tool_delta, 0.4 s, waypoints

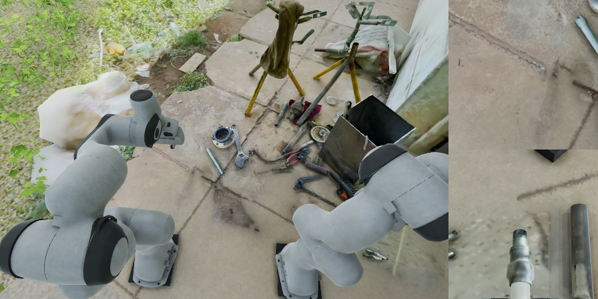R 629 1005 322, -29 93 -23, -63 0 78, 13. L -247 810 551, 1 100 1, 100 -1 -7, 78. Camera 1134, 1 83 55, 100 -1 0

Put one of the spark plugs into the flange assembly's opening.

R536648498504483486493
